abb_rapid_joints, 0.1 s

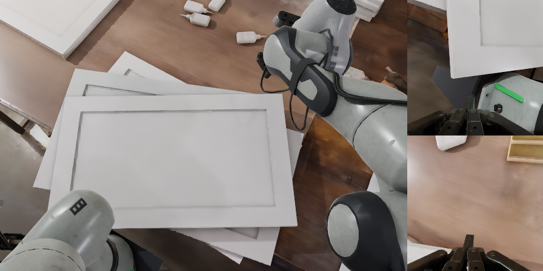R joints 19 55 15 -66 1 127 7, 677 147 98, 1 26 -97, 33 -91 -24, 0. L joints 83 -25 35 -173 9 121 77, -29 442 100, 30 -43 -85, 37 -77 52, 1. Camera 106 56 955, 33 18 -93, 47 -88 0
T_ROB_R: MoveAbsJ [19.3,55.2,15.2,-66.3,1.4,127.4,7.1], vmax, fine, tool0;
T_ROB_R: g_MoveTo 0.0;
T_ROB_L: MoveAbsJ [83.0,-25.0,34.7,-173.5,9.1,121.2,77.1], vmax, fine, tool0;
T_ROB_L: g_MoveTo 0.7;

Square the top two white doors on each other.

T_ROB_R: MoveAbsJ [19.2,54.9,15.2,-66.6,1.4,127.5,7.2], vmax, fine, tool0;
T_ROB_L: MoveAbsJ [84.6,-25.6,33.0,-173.8,7.6,121.3,78.1], vmax, fine, tool0;
T_ROB_L: g_MoveTo 0.3;
